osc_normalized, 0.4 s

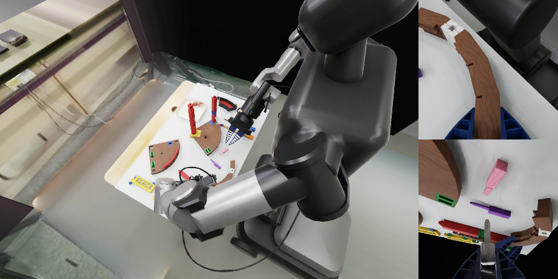R 242 -17 105, 22 66 -72, -97 5 -25, 12. L 209 184 22, -50 -59 -63, -77 64 0, 22. Camera 104 436 910, 24 -45 -86, -88 -47 0

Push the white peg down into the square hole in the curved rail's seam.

[-0.124, 0.329, 0.032, -0.015, 0.190, -0.005, 1.00, 0.000, 0.000, 0.000, 0.000, 0.000, 0.000, 1.00]
